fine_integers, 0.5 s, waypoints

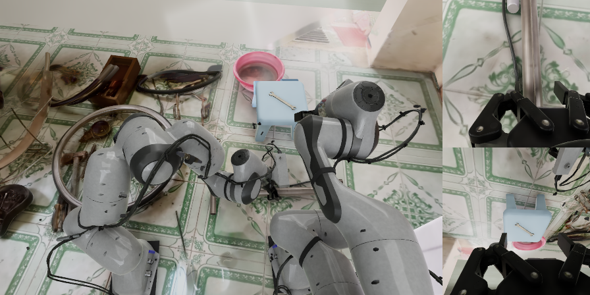R 352 -358 392, 49 2 -87, -2 100 1, 89. L 236 -280 48, -3 -50 -86, -100 4 0, 64. Camera -192 -46 1131, 52 0 -86, -4 -100 -2
35164,-35771,39211,-192,26314,241,8880,23647,-27961,4765,18768,-19598,5026,6417

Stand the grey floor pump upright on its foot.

35164,-35773,39212,-193,26313,241,8880,23915,-28689,2455,18699,-19524,5130,6390
